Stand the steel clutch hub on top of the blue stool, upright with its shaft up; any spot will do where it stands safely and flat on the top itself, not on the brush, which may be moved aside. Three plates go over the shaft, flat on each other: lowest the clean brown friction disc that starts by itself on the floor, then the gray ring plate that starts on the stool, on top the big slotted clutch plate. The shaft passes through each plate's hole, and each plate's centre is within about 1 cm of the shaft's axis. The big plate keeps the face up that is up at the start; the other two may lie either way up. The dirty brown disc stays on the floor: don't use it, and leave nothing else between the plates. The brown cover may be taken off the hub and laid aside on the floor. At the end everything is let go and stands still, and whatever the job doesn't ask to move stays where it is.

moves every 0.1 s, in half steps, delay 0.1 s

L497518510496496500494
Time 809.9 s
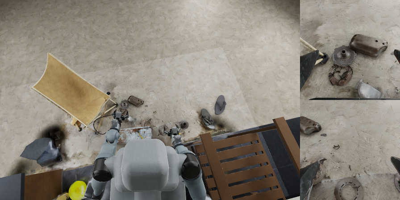C572 R541845308482562577598504520102e576763169 L437839340509557582599499489101e413785191

L497534518494492500494
L496566536488486499482
L493592548482480499485e526544578
L493606560480476497475e526546598
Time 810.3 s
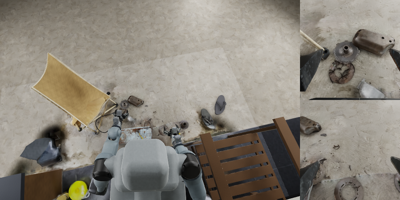C572 R541845308482562577598504520102e576763169 L435849345502563578600498498088e418790198

L492614562478478499483
L492620562478476499474
L490618564478474499482
L492610562478476497482e523516624
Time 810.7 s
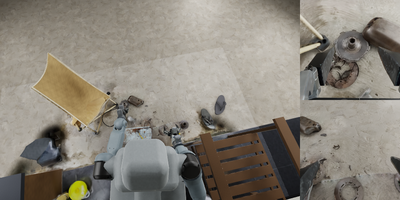C572 R541845308482562577598504520102e576763169 L433872357490574567599499516059e427798218

L486598561480478497491e507504627
L485570547486486503495
L496548532490490501500
L501524514494496500500e492496536
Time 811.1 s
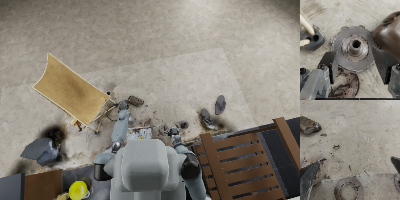C572 R541845308482562577598504520102e576763169 L431889368482581556595500530046e431800239

L498506506e481496515
L494500504
hold
hold
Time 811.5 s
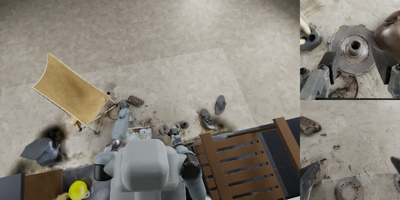C572 R541845308482562577598504520102e576763169 L431891369482582554595500531046e430799243

hold
L497516510
L495534520
L495544514
L500546506e480490533
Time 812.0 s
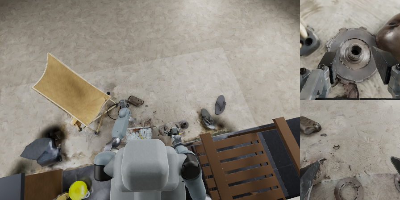C572 R541845308482562577598504520102e576763169 L430894372482582555595500531046e430798247

L502530498500500500464e473492522
L492510498500502504464
L500502500500502502475
L500500500500500500486
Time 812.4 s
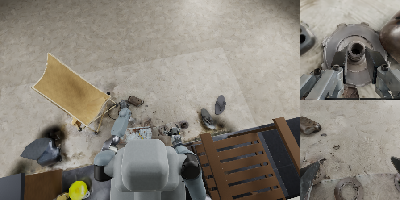C572 R541845308482562577598504520102e576763169 L430899372482582555595500531024e427797250

L500500500500500500486
L500500500500500500486
L499494486
L496486472
L492472465
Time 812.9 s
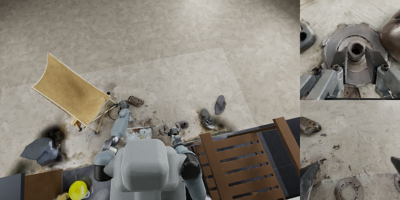C572 R541845308482562577598504520102e576763169 L430899369482582554595501531024e426797248

L490456471e456498457
L495416478504508498490e433490452
L503386480504520500490
L522382467506534500490
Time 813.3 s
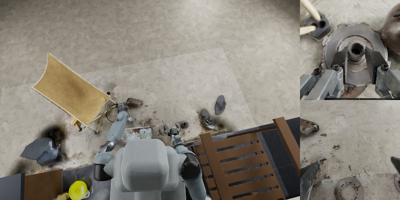C572 R541845308482562577598504520102e576763169 L428890361484583553596501527024e416796238

L533394448506542498490
L541440408502548500490e373434441
L553474387502552500490e373420451
L558496369500554500490
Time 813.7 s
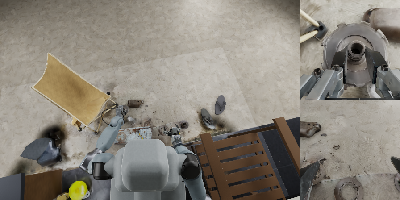C572 R541845308482562577598504520102e576763169 L434874347501582558600501497024e395786226

L560498367500554498490
L558494369500554500490
L556494369500552500490
L558494369500552498490e442426497
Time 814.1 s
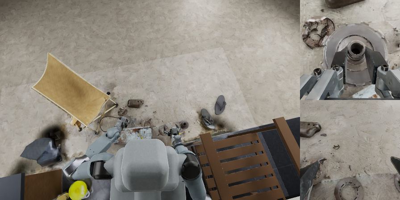C572 R541845308482562577598504520102e576763169 L444874320523582553591501459024e377770218

L556496367500552498490e452434503
L549504377498544498490
L549512383498536498490
L535514418500518498490
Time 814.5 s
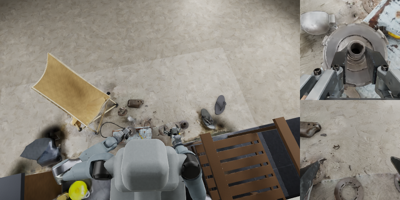C572 R541845308482562577598504520102e576763169 L454875295539582542572501430024e368758218

L523516443
L513508479
L508502492
L504496502
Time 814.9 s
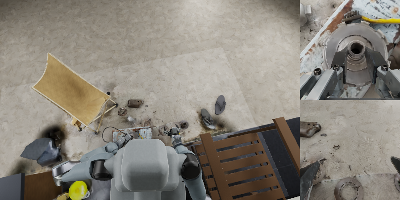C572 R541845308482562577598504520102e576763169 L457878284542582539568500427024e368758216

L504494504
L504494504
L504496504
L504496504
L504496502
L504496502
L502498500
hold
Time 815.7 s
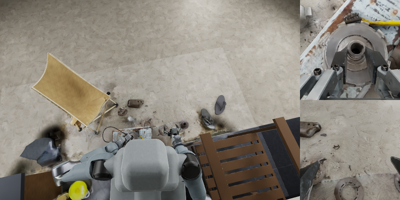C572 R541845308482562577598504520102e576763169 L458877285542582539568500427024e368758216

hold
L498514500
L498526500
L496532498
L496530498
L496520500500500502519
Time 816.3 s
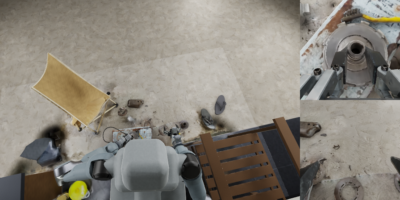C572 R541845308482562577598504520102e576763169 L458881285542581540568500427024e370760216

L498510500500500502519
L498504498500500500515
L496506496
L492508494
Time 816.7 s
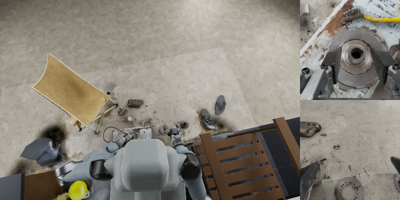C572 R541845308482562577598504520102e576763169 L458882286543581541569501427041e370761216

L492508492
L496504494
L496502496
hold
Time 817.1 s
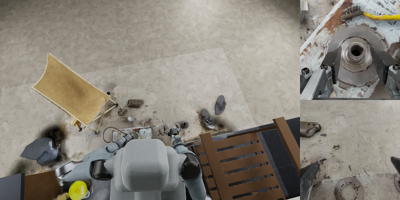C572 R541845308482562577598504520102e576763169 L458883285542581540568501427042e370761216

hold
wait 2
L500486500
L500468500
L507450510500512502500
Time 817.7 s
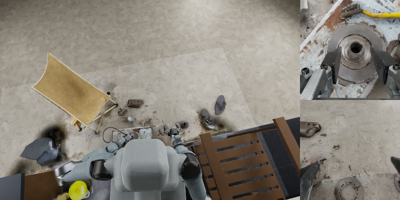C572 R541845308482562577598504520102e576763169 L457882284542582539568500427042e369760216

L515444515500522504500
L530424536504536506500
L542410542502548506500
L562440572504552506500
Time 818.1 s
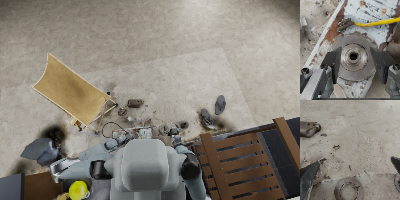C572 R541845308482562577598504520102e576763169 L460870286545585528551501414042e366756223

L575482586506552508500
L583514589504552506500
L575530592502554508500
L569546592501554510500
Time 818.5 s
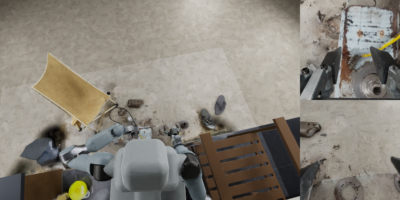C572 R541845308482562577598504520102e576763169 L476868299549587509513503401042e374766242

L567552590503552512500
L558566579501552512500
L554576573501554512500
L536586564501550512500
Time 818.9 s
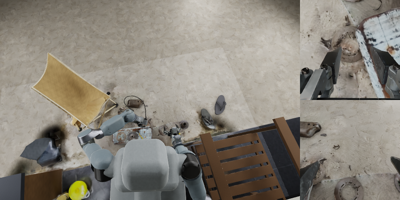C572 R541845308482562577598504520102e576763169 L491880314543590490471503404042e394776269

L529584554501546512500
L510568541501530512500
L504546528500520508500
L495524516500510504500
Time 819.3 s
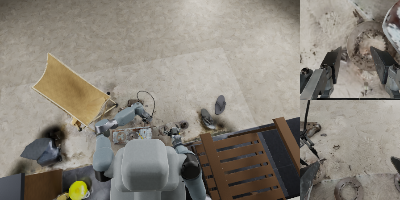C572 R541845308482562577598504520102e576763169 L498894322533592479444501417042e416778284

L495508510
L498500506
L500498504
L500498504
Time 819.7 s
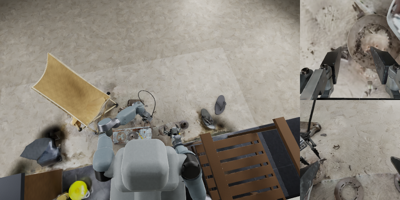C572 R541845308482562577598504520102e576763169 L497896323531592478443500418042e420778286

L502498504
L504498504
hold
hold
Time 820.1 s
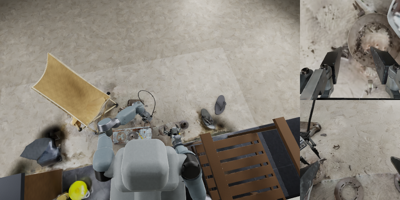C572 R541845308482562577598504520102e576763169 L497896323531593478443500418042e420778286

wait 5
L506516496
L515534491
L511542485
L503542486
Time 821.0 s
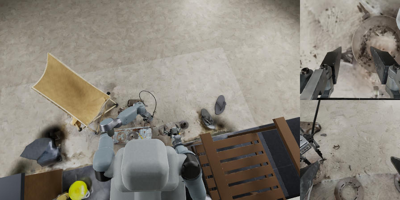C572 R541845308482562577598504520102e576763169 L500899323532592479442502418042e423779286

L496530494
L496516494
L496512496500498502468
L496508496500498502467
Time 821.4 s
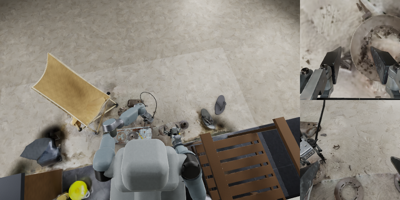C572 R541845308482562577598504520102e576763169 L501904322532593479442501418037e427780286

L494504494498500500477
L494504494498500500487
L494504494500500502487
L494504494500498502487
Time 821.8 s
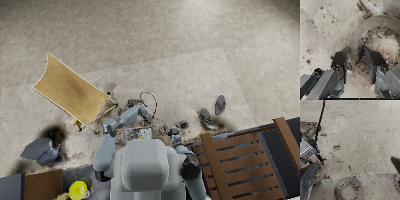C572 R541845308482562577598504520102e576763169 L501904322532592479442501418023e427780286

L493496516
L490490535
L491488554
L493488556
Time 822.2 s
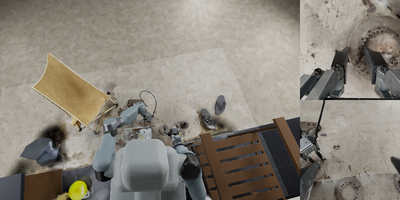C572 R541845308482562577598504520102e576763169 L500903327531593479442501418023e428779288

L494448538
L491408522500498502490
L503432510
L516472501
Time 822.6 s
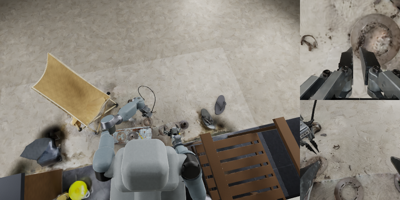C572 R541845308482562577598504520102e576763169 L497892333530593479443500418010e425775291

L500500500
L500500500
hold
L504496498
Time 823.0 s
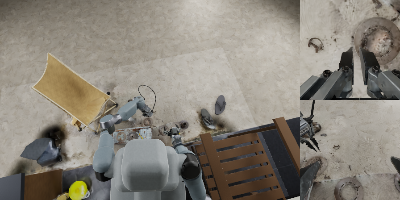C572 R541845308482562577598504520102e576763169 L499890334531593479443501418010e424775291

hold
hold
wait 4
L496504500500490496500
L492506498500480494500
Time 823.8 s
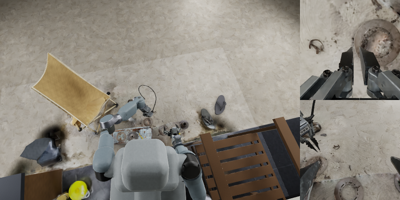C572 R541845308482562577598504520102e576763169 L499890334532593480444501417010e423775291

L483516489497464490512
L485518487495454484512
L477522485495450484517
L479520485495448484511
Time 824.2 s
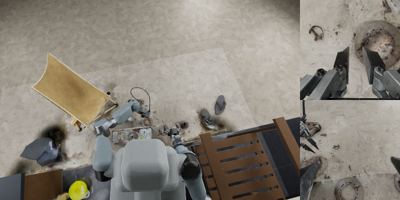C572 R541845308482562577598504520102e576763169 L495892334544589489470503405021e414778282

L483518483495450482515
L483518485495452482510
L487514487495462488510
L491512487496474492505
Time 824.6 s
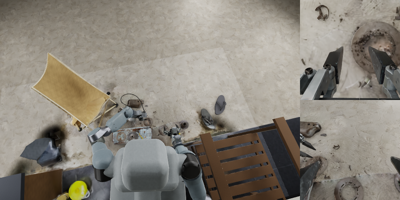C572 R541845308482562577598504520102e576763169 L491896332556583504506502400038e405783269

L500504494500488496500
L498504494
hold
hold
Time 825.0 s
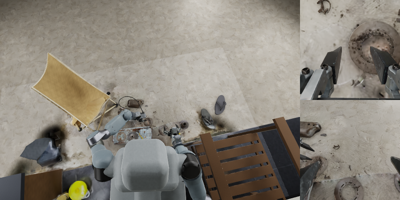C572 R541845308482562577598504520102e576763169 L491896332557582508514501401041e404785264

hold
L504510498
L510520499
L512526499
L508526498
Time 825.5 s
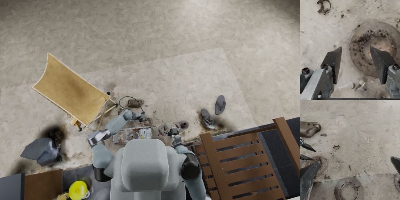C572 R541845308482562577598504520102e576763169 L492899332557582509514501401041e406786265

L504524500
L504524502
L504524500
L502522500
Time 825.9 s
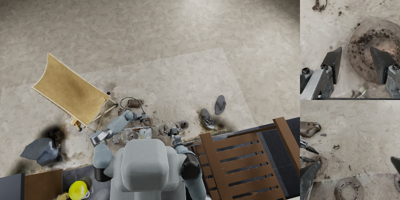C572 R541845308482562577598504520102e576763169 L494903332557581509514501401041e409787266

L498514500
L492514494
L490508491
L490504491
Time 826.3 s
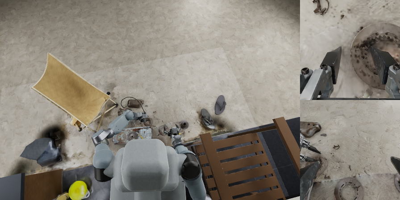C572 R541845308482562577598504520102e576763169 L495903333558581509514501401042e411787267

L490504491498500502468
L494504492498500500468
L496506496500500502478
L496506496500500502486
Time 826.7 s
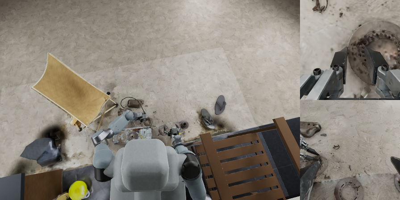C572 R541845308482562577598504520102e576763169 L494903332558581509514501401025e411787266

L496504496500500502486
L496504496500500500486
L496506496
L496506496
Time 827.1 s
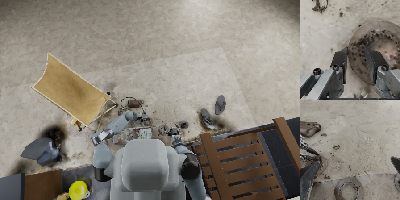C572 R541845308482562577598504520102e576763169 L494903332558581509514501401025e410787266

L496506496
L496506496
L500500500
hold
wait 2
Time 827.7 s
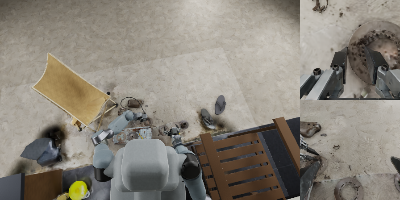C572 R541845308482562577598504520102e576763169 L494903332558581509514501401024e410787266

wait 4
L500482504
L499462510
L501422516502498496490
L505392520502494496490
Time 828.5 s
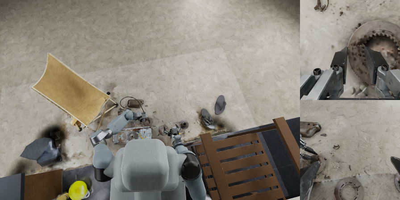C572 R541845308482562577598504520102e576763169 L493899333556582508515500401024e407786265

L498380502502490496490
L493378480504488494490
L461416448502486496490
L440450424502486496490
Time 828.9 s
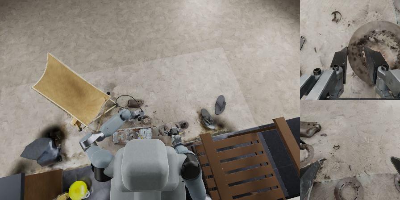C572 R541845308482562577598504520102e576763169 L487879331555582514524501403024e392780258

L423476409500486496490
L423480407500484496490
L421480411500484498490e438446402
L423482409500486498490e443438409
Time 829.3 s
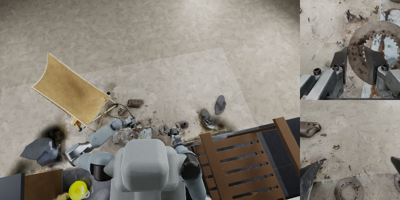C572 R541845308482562577598504520102e576763169 L470875314553582521535501406024e376770239

L427486420500486498490
L428494422500486498490
L449498445500490498490
L466502460500494498490
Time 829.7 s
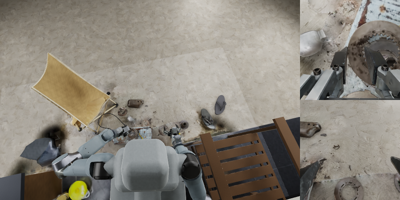C572 R541845308482562577598504520102e576763169 L454874298551582526545501411024e367758226

L489494489
L498496496
L506492506
L504492506
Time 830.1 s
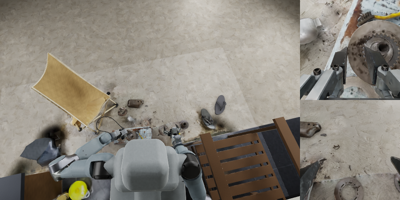C572 R541845308482562577598504520102e576763169 L451875294551582527546500411024e365754223

L504494506
L504494506
L504496504
L504496502
hold
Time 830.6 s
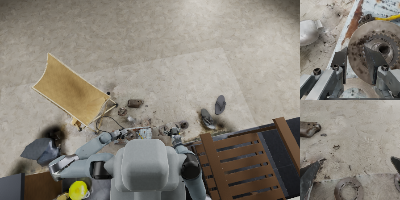C572 R541845308482562577598504520102e576763169 L451874294551581528547501411024e365754223

hold
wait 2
L506516494498498502490
L515532489
L515546487
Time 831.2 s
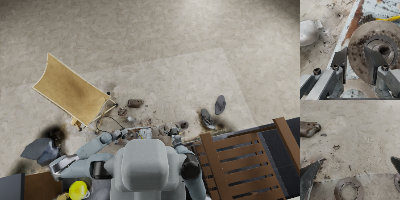C572 R541845308482562577598504520102e576763169 L452875294551581528547501412024e366756223

L506552492
L498542498
L496532498
L498518500500500502514
